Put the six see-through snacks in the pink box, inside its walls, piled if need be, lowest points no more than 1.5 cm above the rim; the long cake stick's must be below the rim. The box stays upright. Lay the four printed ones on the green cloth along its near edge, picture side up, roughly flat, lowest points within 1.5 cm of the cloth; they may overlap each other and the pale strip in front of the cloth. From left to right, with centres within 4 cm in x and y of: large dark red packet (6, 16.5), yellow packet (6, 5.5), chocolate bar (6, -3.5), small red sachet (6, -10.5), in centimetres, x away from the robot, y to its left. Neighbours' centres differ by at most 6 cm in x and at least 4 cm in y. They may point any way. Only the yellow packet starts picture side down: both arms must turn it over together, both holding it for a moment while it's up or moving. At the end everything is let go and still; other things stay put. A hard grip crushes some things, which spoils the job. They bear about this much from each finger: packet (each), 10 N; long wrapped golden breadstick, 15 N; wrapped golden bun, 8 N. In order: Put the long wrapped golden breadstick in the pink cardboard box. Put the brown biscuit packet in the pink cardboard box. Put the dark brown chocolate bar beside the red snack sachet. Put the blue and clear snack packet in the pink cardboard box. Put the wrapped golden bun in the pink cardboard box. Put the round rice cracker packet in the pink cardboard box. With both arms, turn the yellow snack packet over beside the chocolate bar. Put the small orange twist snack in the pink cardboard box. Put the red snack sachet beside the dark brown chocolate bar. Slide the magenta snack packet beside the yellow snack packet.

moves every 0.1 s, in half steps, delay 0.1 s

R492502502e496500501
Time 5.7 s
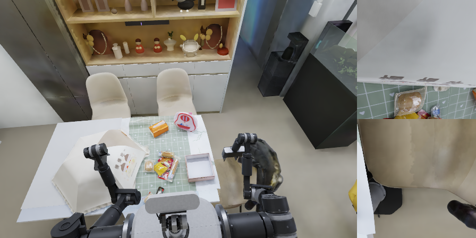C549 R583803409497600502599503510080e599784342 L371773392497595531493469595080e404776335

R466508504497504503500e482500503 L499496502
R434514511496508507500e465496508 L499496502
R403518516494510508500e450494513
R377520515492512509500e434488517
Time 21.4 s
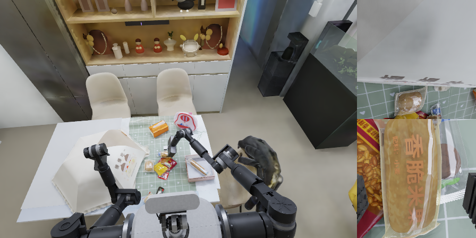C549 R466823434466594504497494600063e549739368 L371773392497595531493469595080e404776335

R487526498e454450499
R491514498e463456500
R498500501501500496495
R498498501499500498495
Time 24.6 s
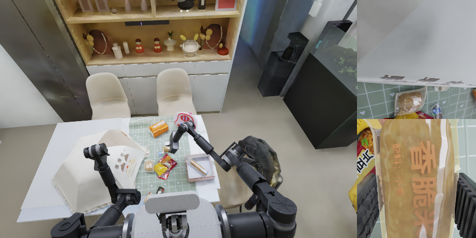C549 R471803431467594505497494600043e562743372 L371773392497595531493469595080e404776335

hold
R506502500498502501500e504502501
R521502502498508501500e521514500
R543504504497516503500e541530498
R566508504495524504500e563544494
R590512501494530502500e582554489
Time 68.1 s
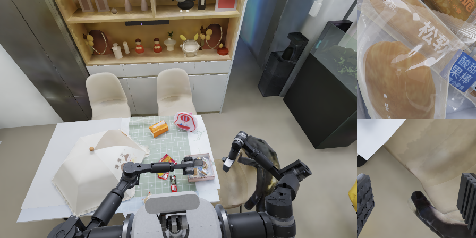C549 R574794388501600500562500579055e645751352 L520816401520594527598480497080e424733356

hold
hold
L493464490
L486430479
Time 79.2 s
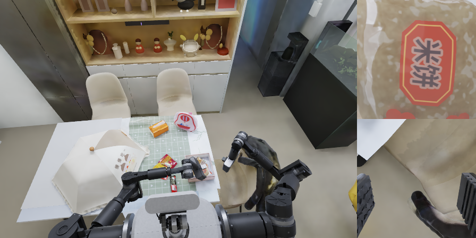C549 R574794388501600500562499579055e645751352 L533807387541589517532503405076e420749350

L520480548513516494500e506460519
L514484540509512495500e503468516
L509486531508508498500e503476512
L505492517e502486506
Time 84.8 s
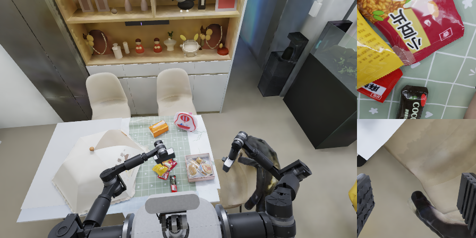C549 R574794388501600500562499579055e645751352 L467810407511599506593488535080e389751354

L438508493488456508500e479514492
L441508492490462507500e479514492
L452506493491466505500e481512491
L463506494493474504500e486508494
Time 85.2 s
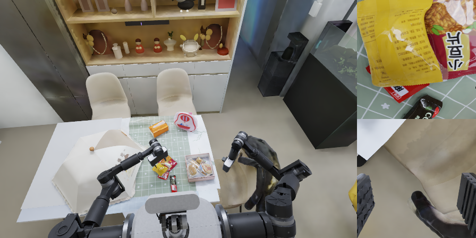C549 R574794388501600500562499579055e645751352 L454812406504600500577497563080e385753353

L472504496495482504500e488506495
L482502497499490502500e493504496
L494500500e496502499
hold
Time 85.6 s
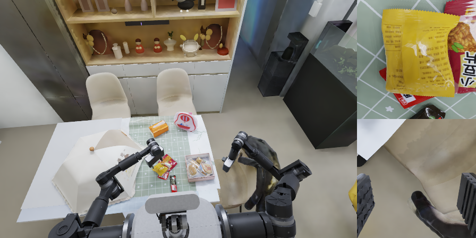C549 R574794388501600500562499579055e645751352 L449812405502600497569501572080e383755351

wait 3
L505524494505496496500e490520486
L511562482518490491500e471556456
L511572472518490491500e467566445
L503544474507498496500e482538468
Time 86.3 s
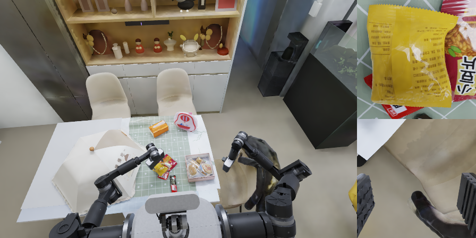C549 R574794388501600500562499579055e645751352 L450819404506600506565491575080e380760348

L499514490
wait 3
L500502500
L502504499
L502504499
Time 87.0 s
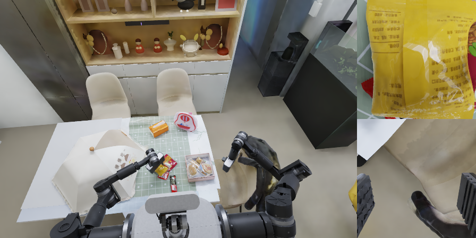C549 R574794388501600500562499579055e645751352 L450823401507599508565489575080e378764344

L501504502
L501504502
L500506500
L500506500
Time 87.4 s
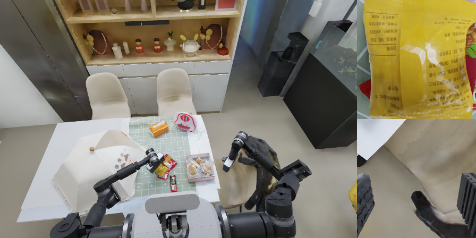C549 R574794388501600500562499579055e645751352 L451824402507599508565489575080e378764344

L500504500
hold
L500504500
L502506501
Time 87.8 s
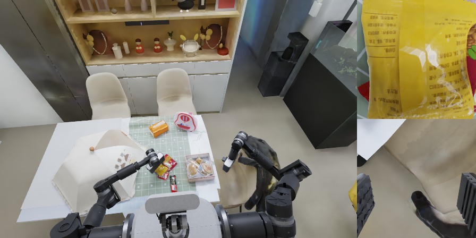C549 R574794388501600500562499579055e645751352 L451824402507599508565489575080e378764344

L502506499498498499500
L500504500
L500504500
L500506500
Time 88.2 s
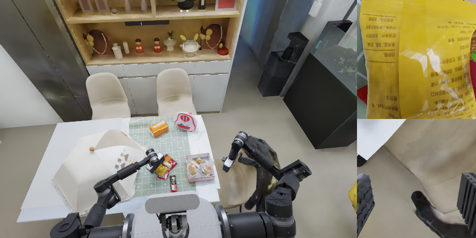C549 R574794388501600500562499579055e645751352 L450826402507599508564490576080e379765343

L500506500
L500506500
hold
L502504499
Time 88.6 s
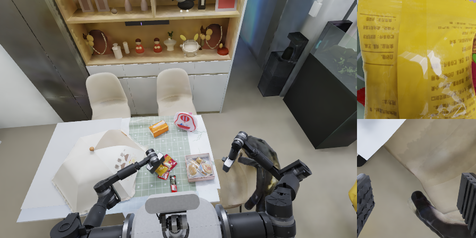C549 R574794388501600500562499579055e645751352 L450826402508599507564489576080e379765343

L502504501
L500506500
L500506500
L500506500
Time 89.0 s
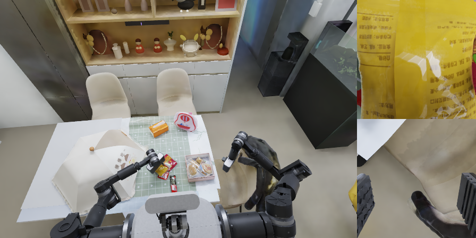C549 R574794388501600500562499579055e645751352 L451827402508599507564489576080e379765343

L502504499
L500504500
L501506502
L500504500
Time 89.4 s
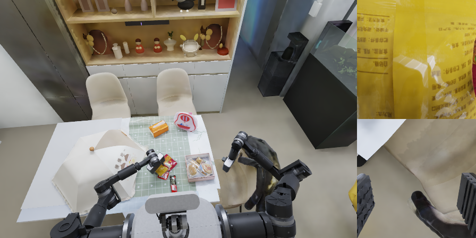C549 R574794388501600500562499579055e645751352 L451828403508599507564489576080e379765343

L502504499
L502506499
L500506500
L500504500
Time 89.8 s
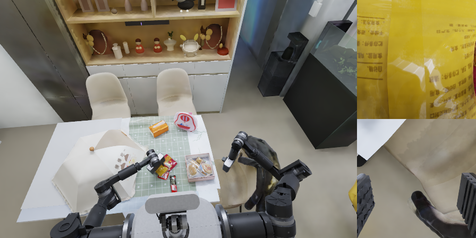C549 R574794388501600500562499579055e645751352 L451829403508599507564489576080e379765343

L500506500
L502506499
L502506499
L501504502
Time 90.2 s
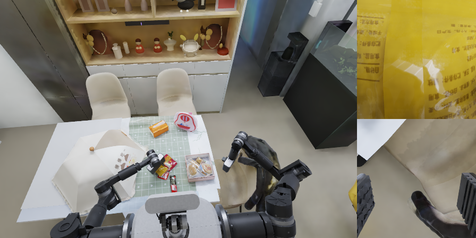C549 R574794388501600500562499579055e645751352 L451830403508599507564489576080e380766343

hold
hold
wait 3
L500500500500500500495
L499502498500500500495
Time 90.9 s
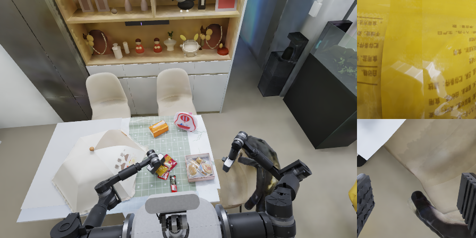C549 R574794388501600500562499579055e645751352 L451830403508599507564489576079e380766343

L500500500500500500494
L500500500500500500495
hold
hold
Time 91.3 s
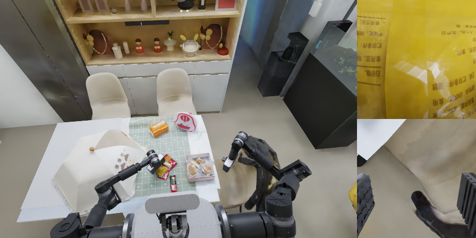C549 R574794388501600500562499579055e645751352 L451831403508599507564489576076e380766342

hold
L500500500500500500507
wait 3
L500460500
L500420500
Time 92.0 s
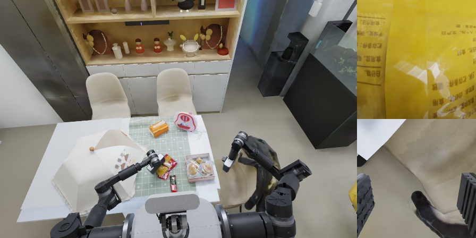C549 R574794388501600500562499579055e645751352 L451830402507600507564490576076e380765343

L524400503
L547398503
L537438504
L516480504
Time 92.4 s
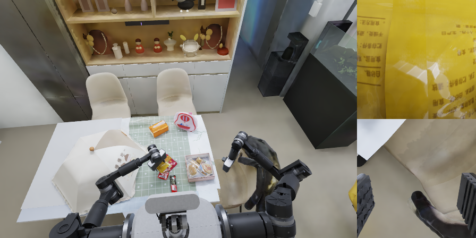C549 R574794388501600500562499579055e645751352 L456812402507599507564490576076e382760348

hold
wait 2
L506492500507496488500
L513482500515490473500
L510482497516490468500
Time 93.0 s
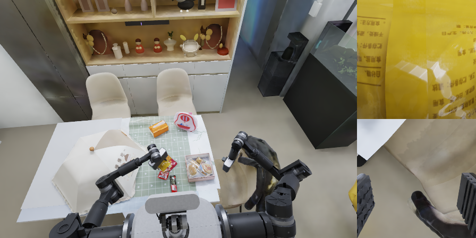C549 R574794388501600500562499579055e645751352 L459809403514598512562482577076e381761347

L507486496514490469500
L510486497513488467500
L510486497515488466500
L509486495516490468500
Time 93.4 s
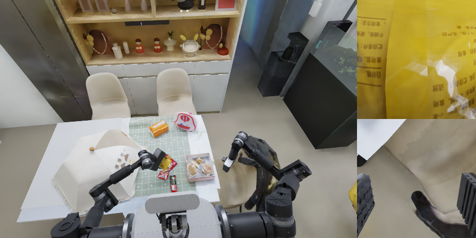C549 R574794388501600500562499579055e645751352 L462805403536590525548459577076e371770337

L508486493514490469500
L509486495514490469500
L511488495514490469500
L511488495514488469500
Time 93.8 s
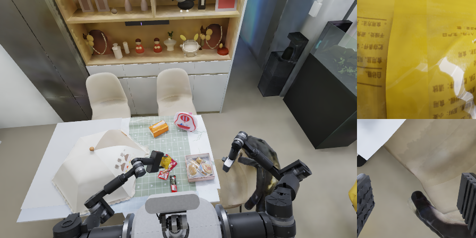C549 R574794388501600500562499579055e645751352 L465800404553575539531440574076e365779324

L511488495514488469500
L510488493514490469500
L510488493513490467500
L511488495513490467500
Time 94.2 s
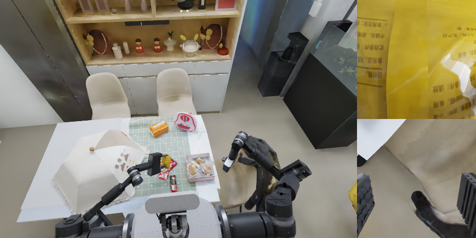C549 R574794388501600500562499579055e645751352 L467796404565555552509427567076e364787309

L513488494514490469500
L513488494514488469500e534536415
L512488492513488467500e539532418
L514488492513490467500
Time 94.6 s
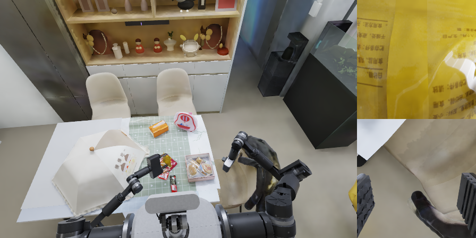C549 R574794388501600500562499579055e645751352 L470791404571532563485420558076e368794293

L513488494514490469500
L509498495507494481500
L505506496
hold
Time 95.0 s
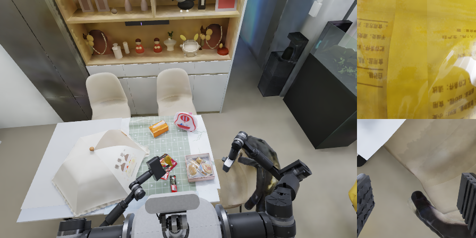C549 R574794388501600500562499579055e645751352 L472789403572514568468420550076e373797282

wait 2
R495500504502502501500e500500500
R477504513507506502500e493498506
R455504524514510504500e484496515
R428504533521512508500e473494522
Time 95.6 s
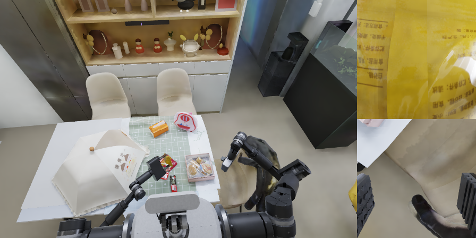C549 R571794390500600504564497576055e643751353 L472789403572514568468420550076e373797282

R407500539527514513500e465492529
R389494541530516516500e458488535
R372486539533514522500e452482541
R360478534535512527500e450476544
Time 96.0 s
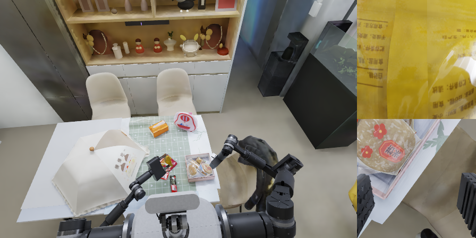C549 R551794399492597525575490566055e636749360 L472789403572514568468420550076e373797282

R353470524534508532500e446472545
R349460511531502535500e444468543
R350456493528498538500e444464543
R357454479525494536500e445462541
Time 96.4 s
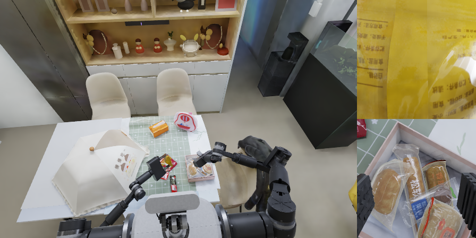C549 R521788404471583548582495558055e626744368 L472789403572514568468420550076e373797282

R367454464520488534500e446462536
R380458454514486533500e451462533
R403466451510486528500e460464526
R424472453508484521500e466470520
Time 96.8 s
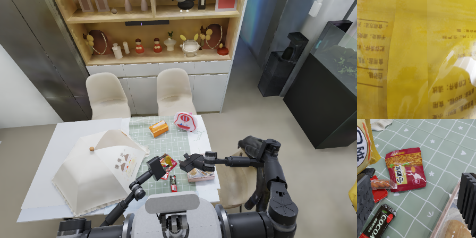C549 R494779397448565555578508563055e616736375 L472789403572514568468420550076e374797282

R445480462506486515500e476484511
R470488475503492510500e486502502
R488496489e494516495
Re502528491
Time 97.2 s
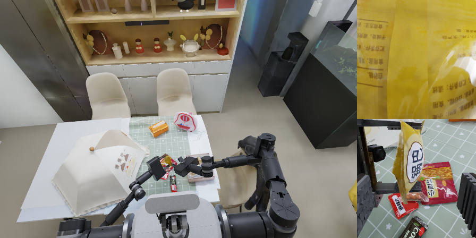C549 R484775391438558553572514568055e611728379 L472789403572514568468420550076e374797282

Re503532489
Re501532489
Re501532489
R481514514e482510501
R439546541e448530500
R410572557e422546498
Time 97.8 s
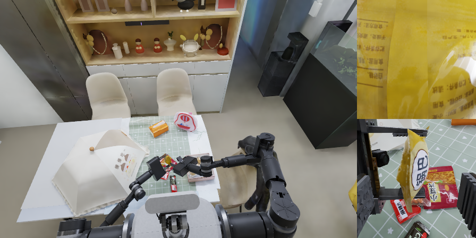C549 R480776393437556553571514569055e609729379 L472789403572514568468420550076e374797282

R425564543e432540495
R465532514e466520497
R492508500
hold
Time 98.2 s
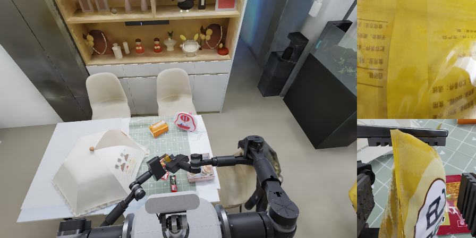C549 R469786401438557554571514569055e599735379 L472789403572514568468420550076e374797282

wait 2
R500500500500500500495
R500500500500500500495
R500500500500500500494
R500502500500500500494
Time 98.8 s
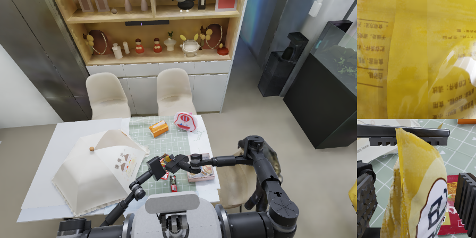C549 R469786401438557554571514569050e599735379 L472789403572514568468420550076e374797282

R500500500500500500494
R500500500500500500494
R500500500500500500494
R500500500500500500494
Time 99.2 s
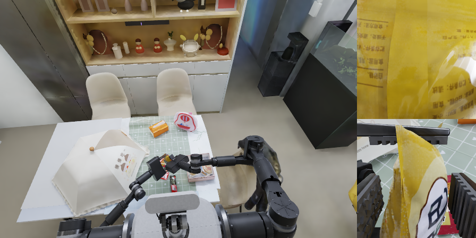C549 R469786401438557554571514569042e599735379 L472789403572514568468420550076e374797282

R498500501500500500494
R500500500500500500494
R500500500500500500494
R500500500500500500494
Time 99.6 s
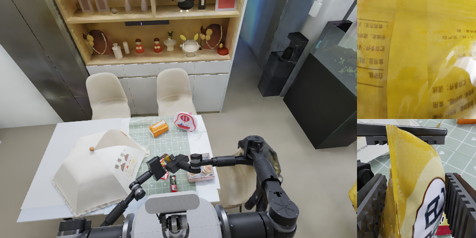C549 R469786401438557554572513569035e599735379 L472789403572514568468420550076e373797282

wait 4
R500500500500500500507
hold
hold
hold
L500500500498500501514
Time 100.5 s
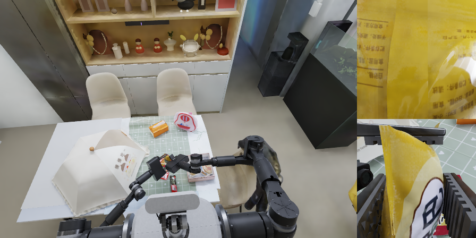C549 R470786401438557554572513569033e599735379 L472789403572514568468420550076e374797282

L500500500498500501505
hold
hold
hold
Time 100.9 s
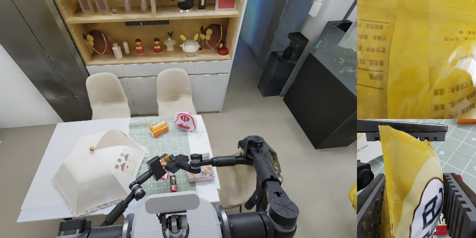C549 R469786401438557554571513569033e599735379 L472789403572515568468420551080e373797282

hold
L491498492
L483496484
L478496481
L477498479
L477498479
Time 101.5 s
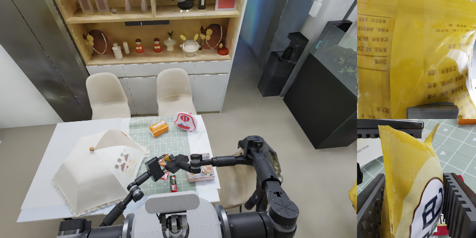C549 R469786401438557554571513569033e599735379 L469788400572515568468420550080e371797280

L477498479
L477498479
L468476470
L457452460
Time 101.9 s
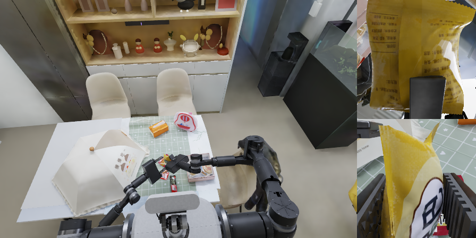C549 R469786401438557554571513569033e599735379 L464787396572515568468420551080e366796276

L454442457
L454442457
L472468475
L490492493
